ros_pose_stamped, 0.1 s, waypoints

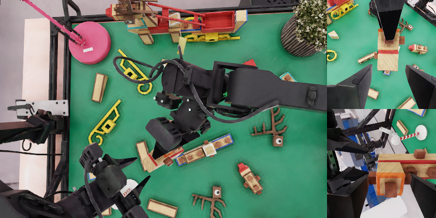R -52 50 286, -72 57 -39, 15 -42 -90, 53. L -91 102 303, 33 -56 -76, -76 -64 15, 43. Camera 13 -20 822, 5 13 -99, 0 -99 -13
right_pose: {position: {x: -0.0515, y: 0.0496, z: 0.2861}, orientation: {x: -0.787, y: -0.271, z: 0.297, w: 0.467}}
right_gripper: {position: 0.0529}
left_pose: {position: {x: -0.0913, y: 0.1021, z: 0.3033}, orientation: {x: 0.862, y: -0.372, z: 0.278, w: 0.205}}
left_gripper: {position: 0.0433}

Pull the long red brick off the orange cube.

right_pose: {position: {x: -0.0514, y: 0.0497, z: 0.2857}, orientation: {x: -0.790, y: -0.272, z: 0.298, w: 0.462}}
right_gripper: {position: 0.0392}
left_pose: {position: {x: -0.0859, y: 0.0919, z: 0.2861}, orientation: {x: 0.862, y: -0.376, z: 0.276, w: 0.200}}
left_gripper: {position: 0.0439}
